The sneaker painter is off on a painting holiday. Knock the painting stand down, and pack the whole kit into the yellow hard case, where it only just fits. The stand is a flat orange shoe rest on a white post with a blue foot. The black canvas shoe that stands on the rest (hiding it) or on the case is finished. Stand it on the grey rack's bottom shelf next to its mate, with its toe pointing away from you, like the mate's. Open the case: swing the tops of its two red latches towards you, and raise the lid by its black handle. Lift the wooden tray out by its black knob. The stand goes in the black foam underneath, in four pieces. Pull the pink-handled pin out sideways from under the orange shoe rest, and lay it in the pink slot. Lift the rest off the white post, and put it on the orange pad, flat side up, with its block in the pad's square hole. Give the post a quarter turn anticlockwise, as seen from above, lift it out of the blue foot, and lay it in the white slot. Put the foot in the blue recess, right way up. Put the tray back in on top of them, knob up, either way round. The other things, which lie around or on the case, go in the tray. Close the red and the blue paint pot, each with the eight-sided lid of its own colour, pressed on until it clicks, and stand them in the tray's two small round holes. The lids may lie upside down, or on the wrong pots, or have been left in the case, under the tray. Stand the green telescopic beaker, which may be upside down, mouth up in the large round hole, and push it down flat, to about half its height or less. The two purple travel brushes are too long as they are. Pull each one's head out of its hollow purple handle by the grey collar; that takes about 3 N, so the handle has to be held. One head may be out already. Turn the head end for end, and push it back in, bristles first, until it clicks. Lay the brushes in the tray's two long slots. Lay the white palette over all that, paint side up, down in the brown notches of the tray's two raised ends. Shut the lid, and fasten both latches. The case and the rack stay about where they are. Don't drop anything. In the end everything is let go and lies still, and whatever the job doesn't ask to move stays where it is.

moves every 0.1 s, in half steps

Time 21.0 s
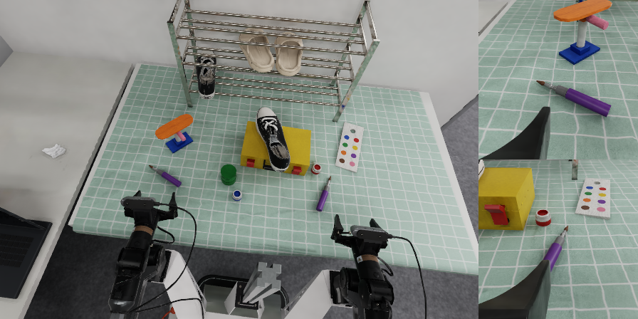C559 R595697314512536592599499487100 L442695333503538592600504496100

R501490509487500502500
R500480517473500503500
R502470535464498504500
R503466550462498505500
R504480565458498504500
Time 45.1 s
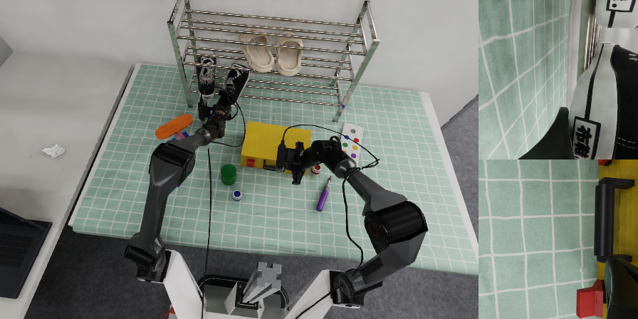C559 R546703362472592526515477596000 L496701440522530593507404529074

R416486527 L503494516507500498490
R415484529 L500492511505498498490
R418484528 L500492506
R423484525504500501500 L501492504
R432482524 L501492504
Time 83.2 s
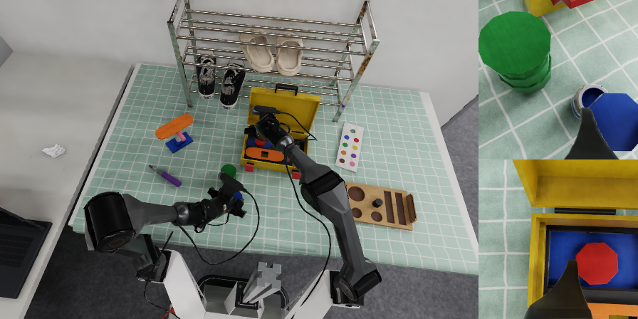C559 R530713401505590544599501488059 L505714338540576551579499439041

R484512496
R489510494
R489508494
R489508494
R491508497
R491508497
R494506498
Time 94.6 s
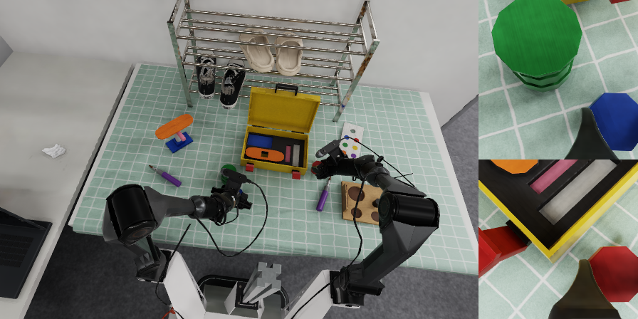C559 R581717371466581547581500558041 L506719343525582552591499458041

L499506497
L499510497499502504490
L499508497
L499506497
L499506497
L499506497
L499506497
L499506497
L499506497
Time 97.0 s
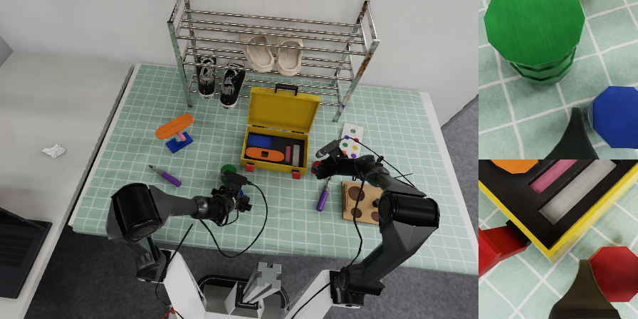C559 R581717371466581547581500558041 L505721343523583550591501458056

L501490503
L501492503
L502472501504500495500
L503450499505500491500
L483438513506490496500
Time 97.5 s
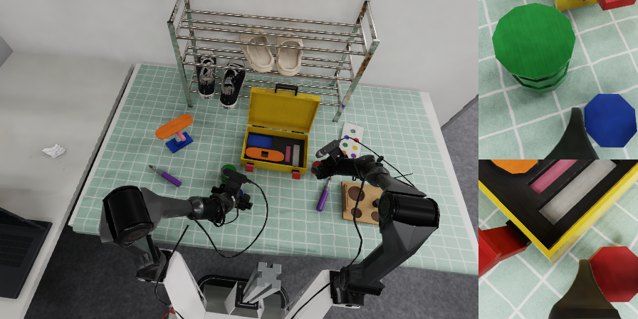C559 R581717371466581547581500558041 L506717343526581553590499457056

L461438526504478501500
L462452529501476503500
R499500502 L458458540503470503500
R498502506496500499490 L452460551503466503500
R498502506 L455466550503470503500
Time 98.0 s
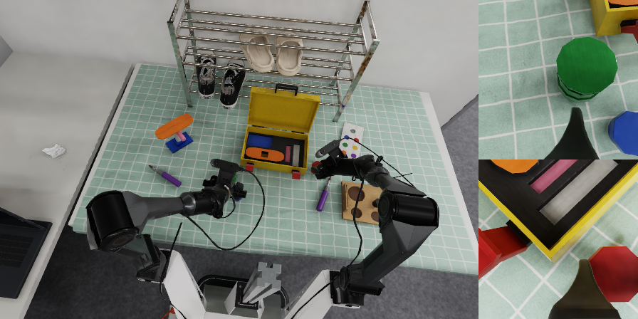C559 R581718371466582547582501558041 L497707349514580559596503473056

R498500506495500496490 L451464553503468503478
R498498506494498494490 L448464556505466504478
R498496506494498494490 L457468548505468504489
R501498504494498494490 L454468551505466504500
R502498505492500493490 L448470556505464504500
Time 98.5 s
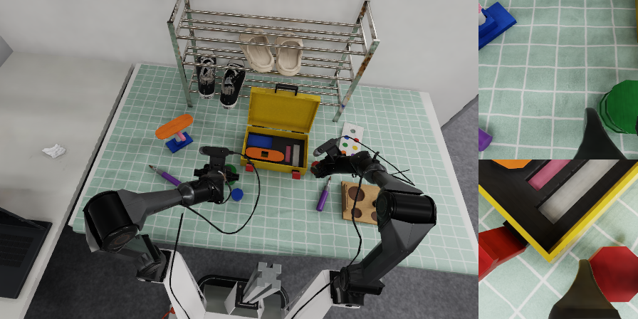C559 R581718372470585543582500557041 L488700359498577564600507494035

R501498504494500494490 L455480550503468503500
R499498502492498493490 L450486550503466503500
R500498500491498495490 L446488555503462503500
R499498502493496495490 L455490548501468503500
R500498500491498495490 L451490553502466505500
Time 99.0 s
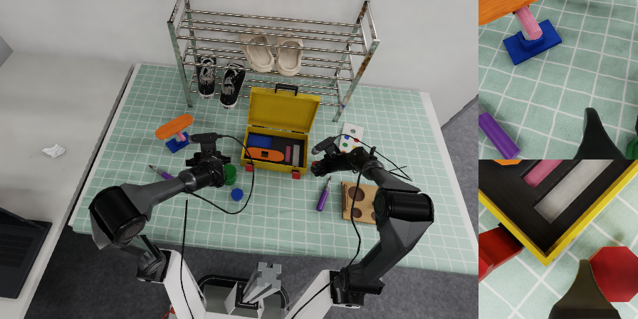C559 R581719372473588539582500557041 L478696369482575564598509517035

R498498499491498495490 L447492558504462506500
R498498499491498495490 L455496548503468503500
R498498499495498496490 L449498552504466506500
L446498557504466506500
L454498551504470506500
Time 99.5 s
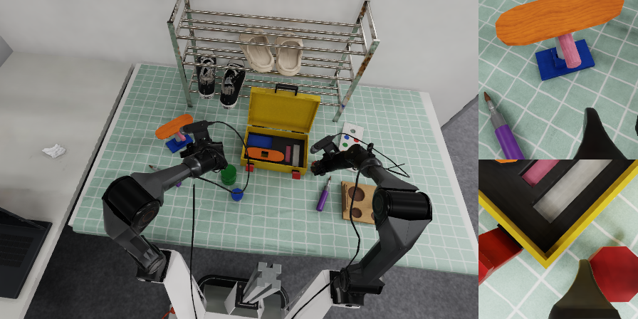C559 R581719372475590536582500557041 L468695379465572560591512539035

R500500500 L456498546505472504500
R500502500498498499490 L459500543505474504500
R501504498 L462500540505476504500
R501506498497498501490 L466500537502478505500
R499506497 L475500527503484503500
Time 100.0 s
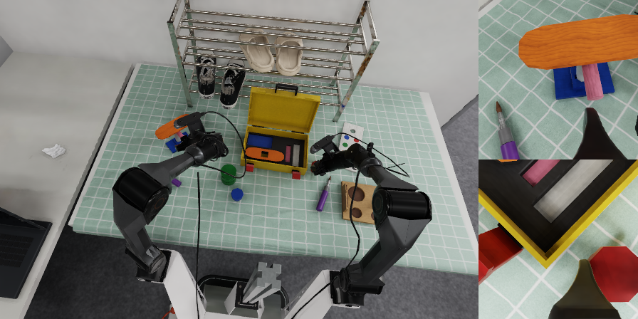C559 R581719372475590535582500558041 L461695386454569556584513553035

R499508497 L479502524501486503500
R499510497 L482502521501488503500
R499510497496500501490 L482502521501488503500
R498512495 L481502519501488503500
R499508497 L480502520501488503500
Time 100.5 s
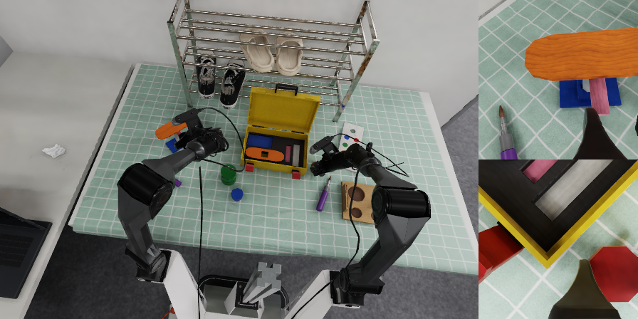C559 R581720372475591534582501558041 L458695389450568553580513559035

R501504498 L482500521501488503500
R501504498 L486500516501492503500
R499504497 L490502511
R501504498 L493502508
R501506498 L495502507
R501506498 L495502507
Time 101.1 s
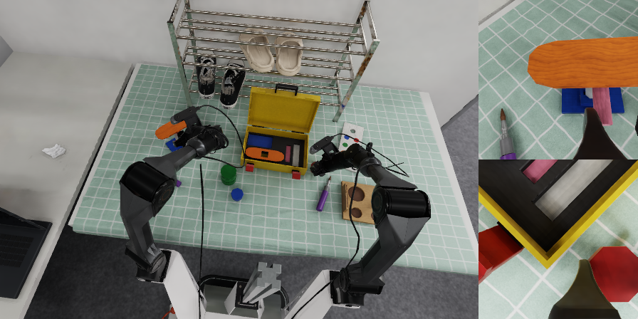C559 R581720372475591534582501558041 L457695390448568552578513561035

R501504498 L495502507
R501504498 L495502507
R499504497 L496502505
R501504498
R501504498
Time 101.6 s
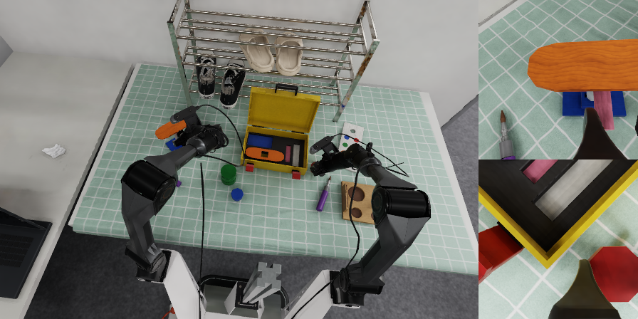C559 R581720372475591534582501558041 L456695391447567551577514562035

R501504498
R499504497
hold
R499504497498500499516 L494520506
R499504497498500499516 L486538514
R501504498498500499514 L486546516
R501492503 L488550515
R502472507506500500500 L495536507
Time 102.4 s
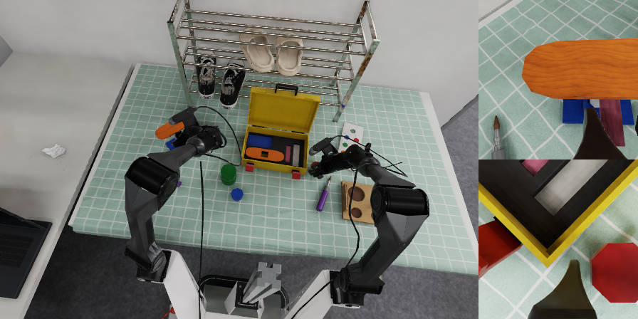C559 R581722371475591532582502558056 L453701394446567551576514563035

R504462508511500500500 L499522502
R505454510511500500500 L503512499
R504464508509500499500 L503510497
R503468503 L501510496
R505468504 L501508496
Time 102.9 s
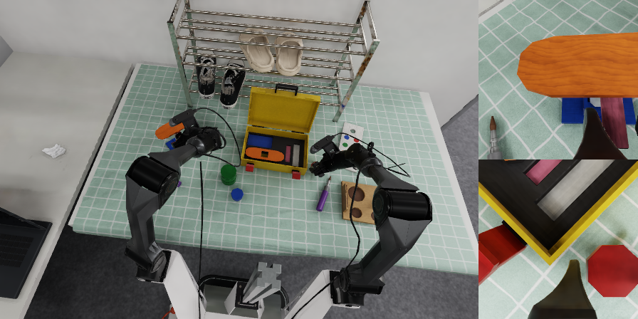C559 R581718372475590534581500558056 L453703394446567551577514563035

R506466502 L501504498
R505466504
R507464505
R508462507506502500500
R508468507506502500500 L500498500501500503466
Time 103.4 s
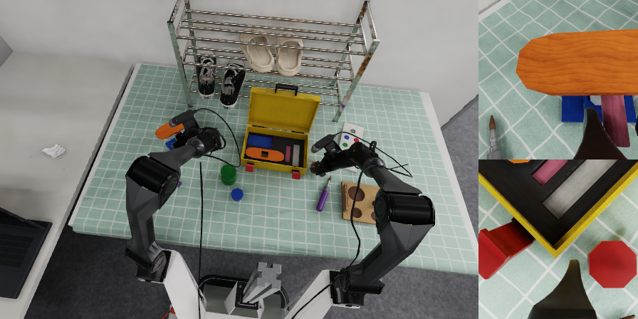C559 R580715370475591534581501558056 L453703394447567551577514562028

R507474509506502500500 L500498500501500503466
R507478509 L500498500500500500480
R507480509 L498500499500500500486
R507480509 L500500500500500500486
R507480509 L501500498500500500486
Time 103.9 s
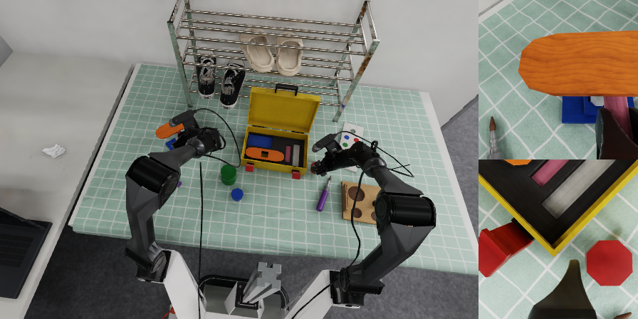C559 R581713371475590535581500558056 L453703394447567551577514562016

R506484508
R502490505
R501496503
hold
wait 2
R506490489502506501500 L508500488
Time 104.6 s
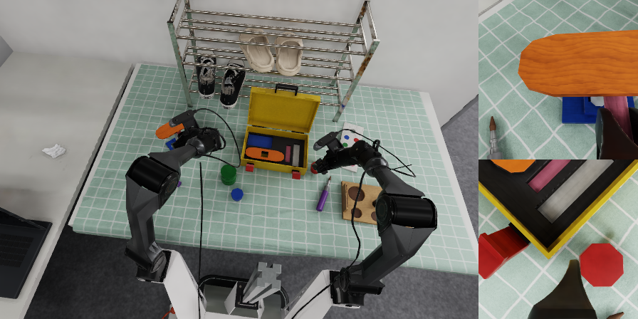C559 R582711372475590537582499558056 L453703394446567551577514562015

R512480479504514501500 L518500479
R521466461506528502500 L523500470
R528460446505536504500 L527500465
R535454443508542503500 L528500463
R537452443510544501500 L529498461
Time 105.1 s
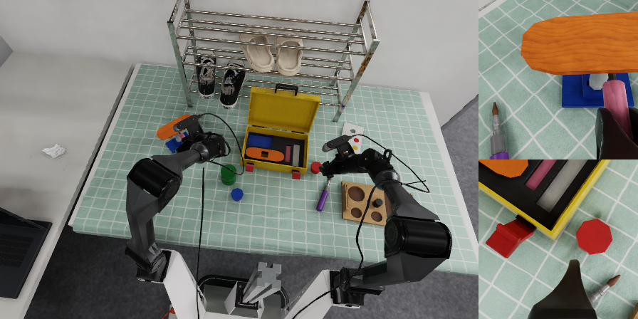C559 R585703364480588543590499543056 L457703390446566552577514562016

R536452441509546503500 L526498463
R536454441509546503500 L524496462
R533462450508538503500 L516496474
R528470459506532502500 L508494484
R518486474504518501500 L527496490499504497490
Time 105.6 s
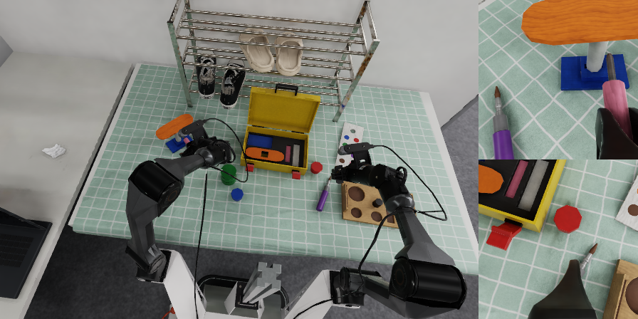C559 R592692353493584554599499515056 L461704384447566552578514561016

R507500486499510502500 L551496493499512496490
R503510492 L576494495500518494490
R500512494 L592494499500522494490
R500512494 L595494502500522494490
R500512494 L597498503500524494490
